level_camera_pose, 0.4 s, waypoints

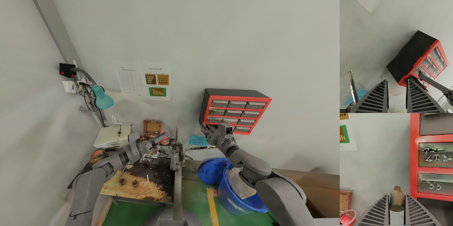R 231 415 483, -16 24 96, 99 4 16, 28. L -28 440 431, 76 2 64, 50 -65 -57, 35. Base. Camera 757, 0 54 84, 100 -1 0
R558604371484524596599504516028 L493610358576502564550435443035 B500500500

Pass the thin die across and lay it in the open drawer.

R579604370512539591599500487000 L493610358576503564550434443036
